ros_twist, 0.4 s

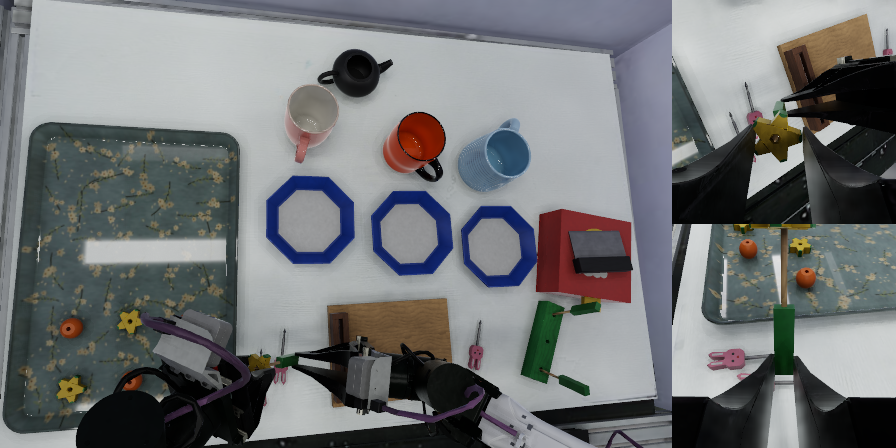R 198 119 89, 14 98 -14, 99 -14 2, 13. L 209 188 170, 57 -59 -57, -30 -80 53, 34. Camera 300 200 708, 15 -21 -97, -2 -98 21

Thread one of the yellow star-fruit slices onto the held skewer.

right_twist: {linear: {x: -0.003, y: 0.001, z: -0.003}, angular: {x: -0.01, y: 0.00, z: 0.01}}
right_gripper: {position: 0.000}
left_twist: {linear: {x: -0.004, y: -0.037, z: -0.058}, angular: {x: 0.00, y: 0.00, z: 0.00}}
left_gripper: {position: 0.022}
